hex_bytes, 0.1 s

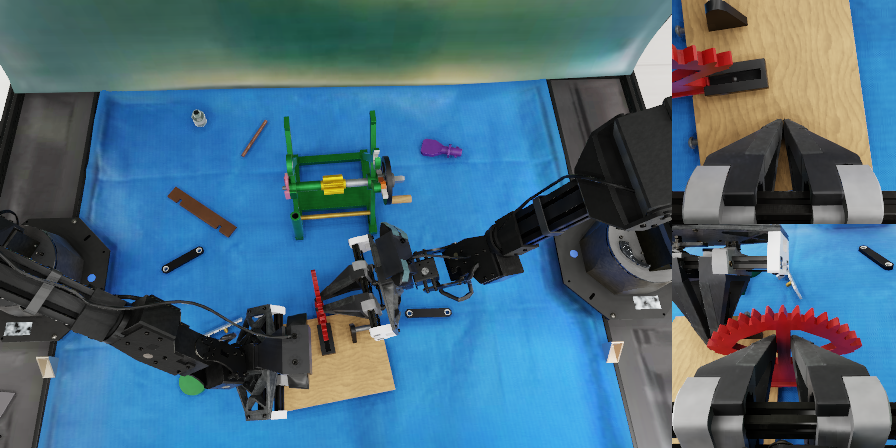R -16 706 144, -94 25 -22, -20 9 98, 9. L -53 743 58, 57 82 2, 6 -2 -100, 0. Camera 771, 0 93 36, 100 0 0

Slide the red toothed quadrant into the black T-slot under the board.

7FF7B77FF7FC8007F7FFF800800800800800800FFF
